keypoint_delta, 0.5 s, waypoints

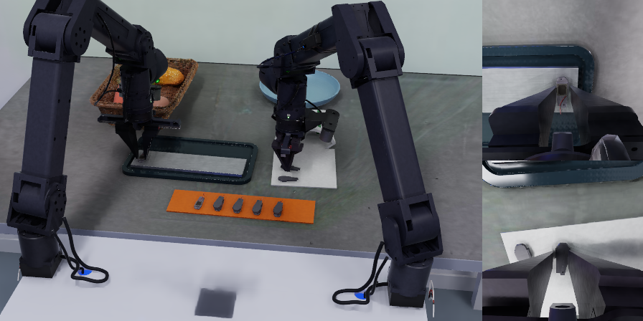R 94 746 1180, -1 100 -1, 21 1 98, 15. L -212 735 1206, 0 100 -1, -98 0 17, 13. Camera 761, 0 53 85, 100 0 0

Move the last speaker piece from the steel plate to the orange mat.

R453467468513501510487499498 L502479503504499498493500500
